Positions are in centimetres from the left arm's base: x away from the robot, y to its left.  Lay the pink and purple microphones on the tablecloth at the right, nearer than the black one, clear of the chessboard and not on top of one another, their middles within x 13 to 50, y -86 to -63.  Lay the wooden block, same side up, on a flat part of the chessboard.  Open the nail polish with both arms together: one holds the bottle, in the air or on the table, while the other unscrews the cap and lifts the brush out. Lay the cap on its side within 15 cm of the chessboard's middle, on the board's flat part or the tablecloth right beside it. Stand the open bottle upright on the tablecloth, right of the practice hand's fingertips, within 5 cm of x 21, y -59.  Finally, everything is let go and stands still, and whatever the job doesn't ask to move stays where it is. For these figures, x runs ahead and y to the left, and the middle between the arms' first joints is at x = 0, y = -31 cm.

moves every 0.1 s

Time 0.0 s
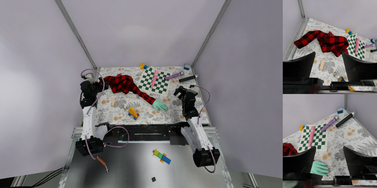C559 R581688370520527594592527473092 L420674376499532595594468512093

R496502506498500500500 L501508499498501502483
R492504511497499500500 L502516497496502503483
R482507526493499500492 L506537493489505508470
R473505540491499501492 L509554490484508512481
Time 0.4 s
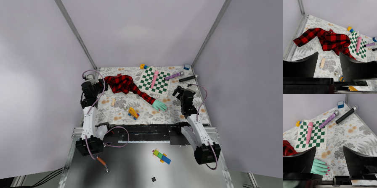C559 R578695372518536591593523473088 L421680375499538593595470513066

R464497557490499502489 L513573486478512518481
R459490568491501503494 L513587484475514521493
R456485573491502503492 L511592484475514522495
R454485573490502503495 L508589484477513521500
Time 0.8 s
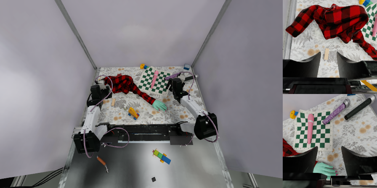C559 R564699393515553583595517473078 L426706370504561579599487505053

R455486570488502503492 L503571489484510517500
R456493566485502502495 L500554496491508514500
R457505560482501501500 L497531504499505509500
R456513555480500501500 L498516509504504506500
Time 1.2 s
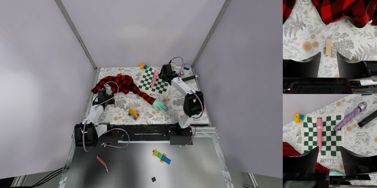C559 R550698418513564576595514471072 L427725365502574568600498499053

R457525548479499501500 L498503511506503504500
R458534543478499501500 L499496511506502503500
R464543533480499501500 L500494510505502503500
R469549525482499500500 L500496507504502502500
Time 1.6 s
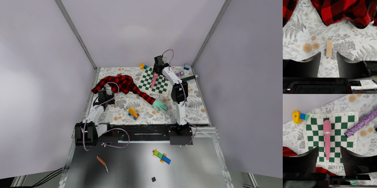C559 R538709437512576564595510471072 L427726366502572570600499499053

R478546512486499500500 L501497506503502502500
R483538507490500500500 L501498505502502502500
R488524501494500500500 L500498504502502502500
R489510502 L501498504502502502500
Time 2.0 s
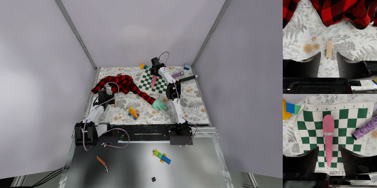C559 R535723441512582555595506470072 L426726366501571570600499499053

R490500500 L501498504502502502500
R491494500 L501498504502502502500
R491494499 L501498504502502502500
R491494499 L501498504502502501500
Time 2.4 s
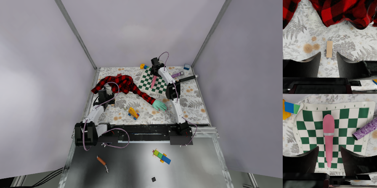C559 R535724441512583555595506470072 L427726367501571570600500498053

R491495499 L501498503
R491495499 L500499503
R491495499 L500499503
R491496498 L500499503
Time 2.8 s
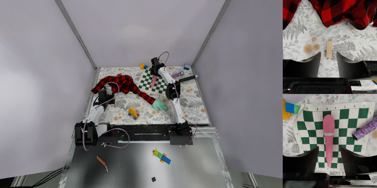C559 R535723441512582555595506470072 L427726367501571571600500498053

R491497498 L499499502
R492497498 L499499502
R494497499 L499499502
R496497500 L500499502
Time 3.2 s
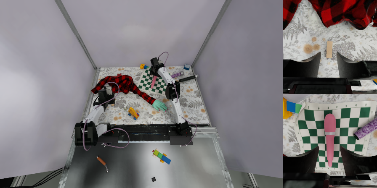C559 R534723441512582555595506471072 L427726367501571571600500498053

R497497500 L500499502
R496497500 L500499502
R497498499 L499499502
R497498499
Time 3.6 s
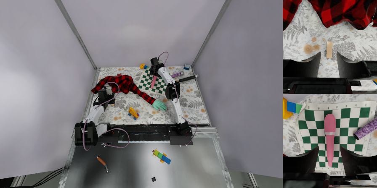C559 R534723441512582555595506471072 L427725367501570571600501498053

R497498500
R497498499
R497498499
R497498499
R497498499
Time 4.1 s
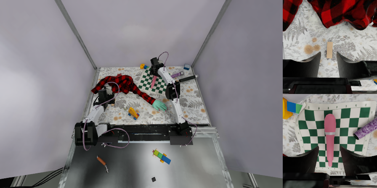C559 R534723441512582555595506471072 L426725367501570571600501497053

R497498499
R497498500
R497498499
R496498499
R496501499 L501503500
R496505498 L502506501500501500500
R496514497 L502515501
R496522496 L502521502500502500500
R495521498503502501500 L501525502
